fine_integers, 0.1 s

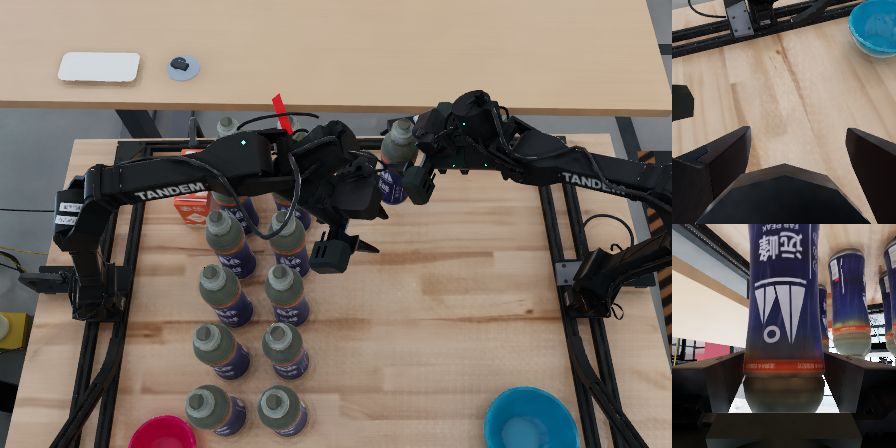R 226 -101 206, 36 77 -53, -90 43 1, 64. L 37 -49 279, -16 -70 -70, -96 28 -7, 53. Camera -293 4 1018, 42 1 -91, -1 -100 -1
22570,-10063,20581,-11768,18708,6577,6390,3741,-4903,27944,14422,-19833,6864,5291

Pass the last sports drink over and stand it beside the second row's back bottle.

22597,-10076,20575,-11764,18703,6555,2259,15083,-7306,29918,17730,-16198,9028,5372
